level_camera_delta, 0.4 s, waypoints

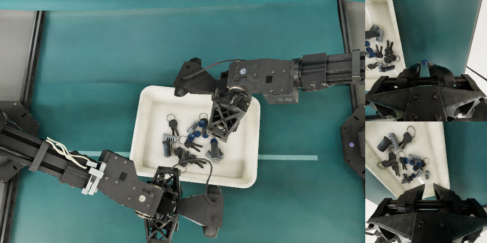R 96 726 235, 4 100 0, 43 -1 90, 25. L -39 749 29, 12 99 -2, -12 -1 -99, 18. Camera 797, -2 96 29, 100 2 0

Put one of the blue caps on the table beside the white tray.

R499509502500501502499 L501499503500499500493
